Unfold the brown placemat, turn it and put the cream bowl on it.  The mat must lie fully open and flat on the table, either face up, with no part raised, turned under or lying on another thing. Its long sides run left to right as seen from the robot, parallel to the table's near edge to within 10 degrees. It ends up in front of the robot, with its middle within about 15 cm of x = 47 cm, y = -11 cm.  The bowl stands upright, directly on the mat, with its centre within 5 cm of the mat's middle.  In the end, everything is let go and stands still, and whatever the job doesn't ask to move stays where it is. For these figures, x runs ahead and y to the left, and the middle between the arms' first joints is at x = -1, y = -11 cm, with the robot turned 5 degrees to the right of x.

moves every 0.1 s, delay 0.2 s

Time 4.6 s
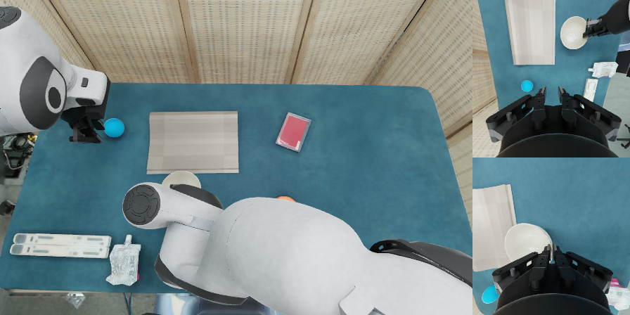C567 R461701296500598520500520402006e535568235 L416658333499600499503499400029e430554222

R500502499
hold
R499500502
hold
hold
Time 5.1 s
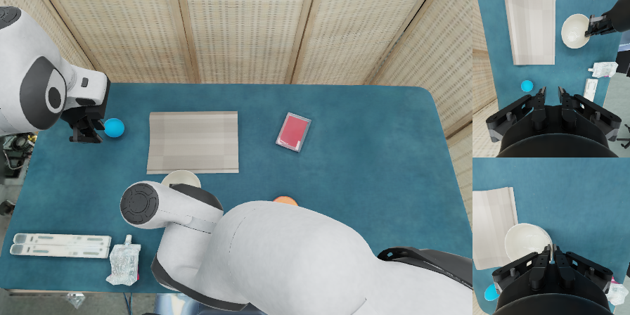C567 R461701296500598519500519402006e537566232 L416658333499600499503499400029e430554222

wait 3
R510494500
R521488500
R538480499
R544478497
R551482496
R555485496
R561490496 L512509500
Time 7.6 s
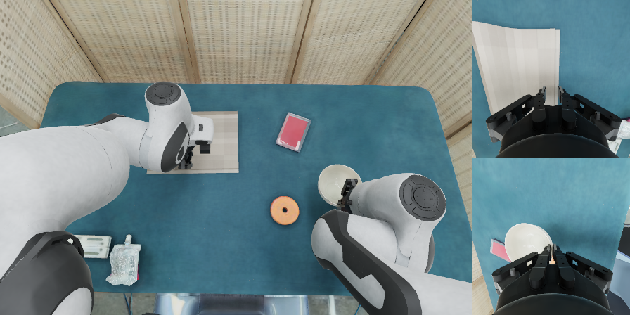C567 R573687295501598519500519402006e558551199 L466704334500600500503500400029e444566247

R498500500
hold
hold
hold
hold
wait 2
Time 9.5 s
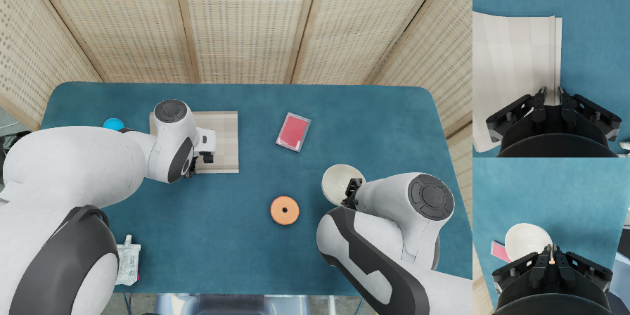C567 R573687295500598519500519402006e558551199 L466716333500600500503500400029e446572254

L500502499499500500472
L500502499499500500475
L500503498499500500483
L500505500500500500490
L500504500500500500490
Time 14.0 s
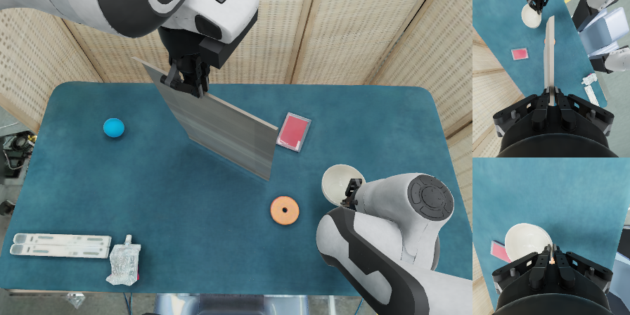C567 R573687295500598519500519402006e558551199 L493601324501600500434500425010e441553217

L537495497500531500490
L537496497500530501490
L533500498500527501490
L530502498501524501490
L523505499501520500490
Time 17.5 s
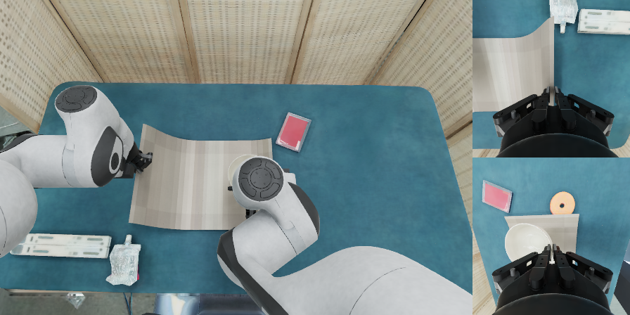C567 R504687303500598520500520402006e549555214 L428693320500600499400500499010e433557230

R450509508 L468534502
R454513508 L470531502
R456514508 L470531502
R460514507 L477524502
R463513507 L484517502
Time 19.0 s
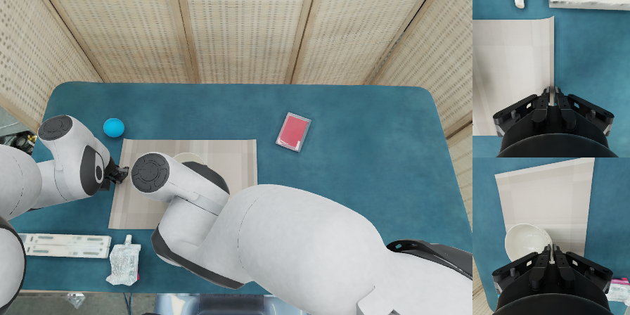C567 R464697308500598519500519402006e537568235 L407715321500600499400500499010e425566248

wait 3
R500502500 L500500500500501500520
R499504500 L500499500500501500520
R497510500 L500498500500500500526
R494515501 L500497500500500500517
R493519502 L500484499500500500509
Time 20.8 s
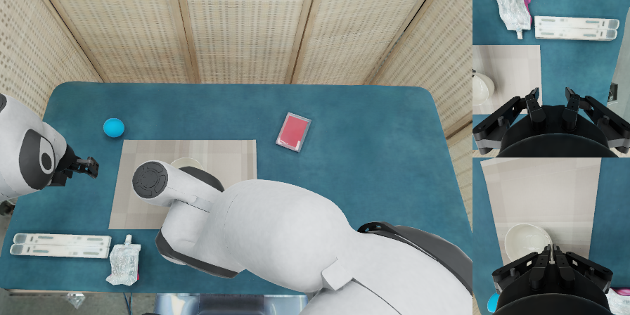C567 R462707308501598519500519402006e532574241 L395687316500600500400500499060e425555226

R500503500
R500503500
R500502500
hold
hold
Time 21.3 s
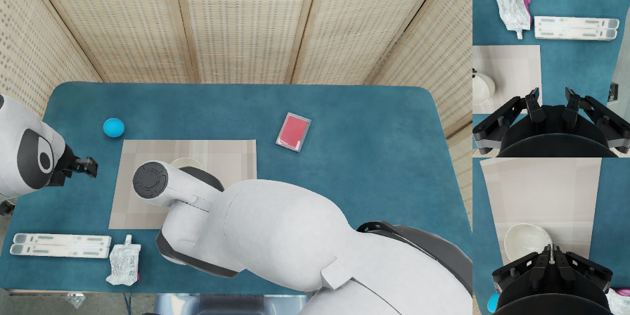C567 R462708308500598519500519402006e532574241 L395687316500600500400500500060e425555226

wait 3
R500501500500500500523
R500501500500500500523
R500500500500500500529
R499496501500500500520
R500483498500500500511
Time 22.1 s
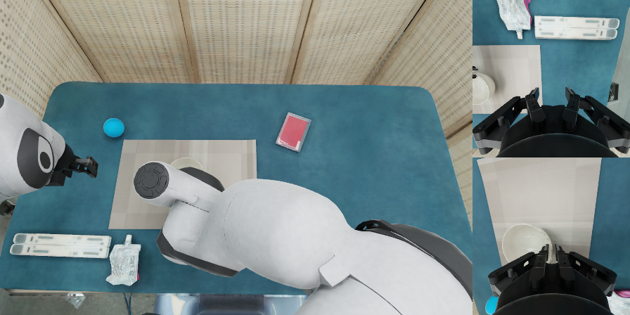C567 R462709308500598519500519402024e533573240 L395687316500600500400500500060e425555226

R500474494
R504462491500500500505
R508459490500500500505
R515458489499500500518
R521457489499500500514
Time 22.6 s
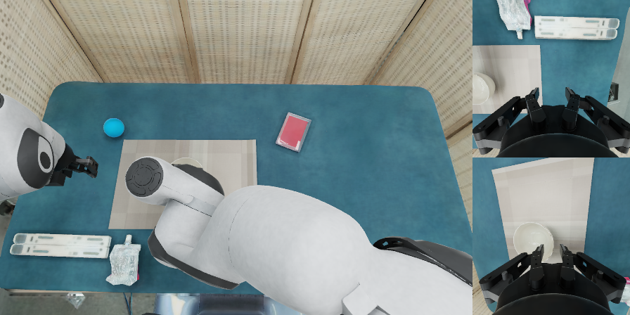C567 R463693306500598520500520402042e536566232 L395687316500600500400500500060e425555226

R518469492499500500516
R511480494500500500507
R503496496499500500505
R501499498
hold
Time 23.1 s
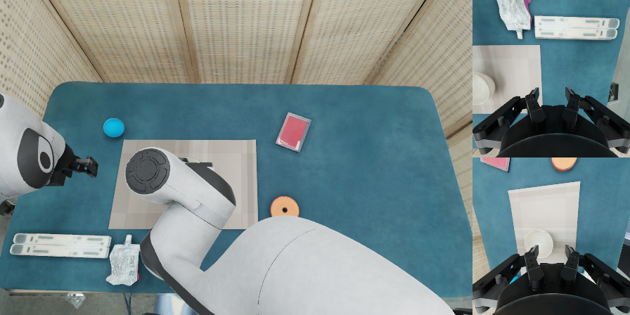C567 R469681303500598520499520402059e541559222 L395687316500600500400500500060e425555226

hold
hold
hold
hold
hold
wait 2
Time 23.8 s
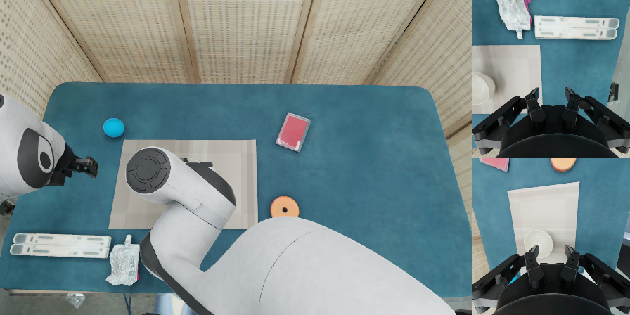C567 R469681303500598519499519402060e541559222 L395687316500600500400500500060e425555226

hold
hold
hold
hold
hold
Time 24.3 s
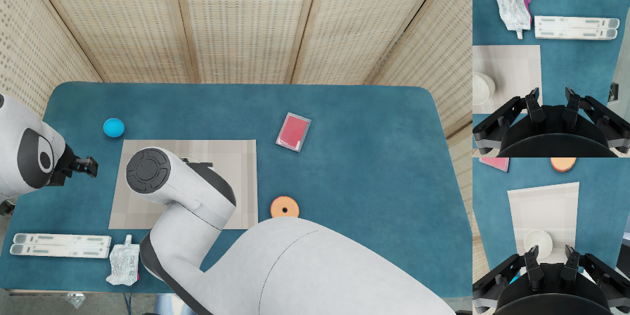C567 R469681303500598519500519402060e541559221 L395687316500600500400500500060e425555226

hold
hold
hold
hold
hold
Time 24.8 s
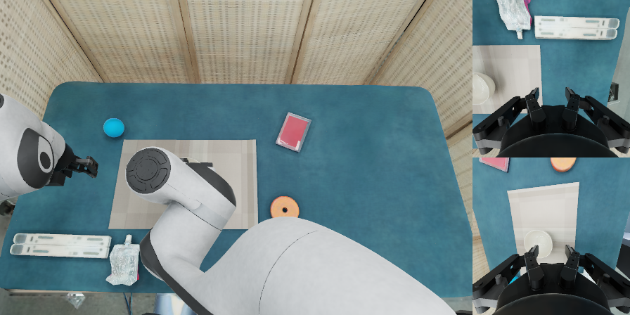C567 R469681303500598519499519402060e541559221 L395687316500600500400500500060e425555226

done
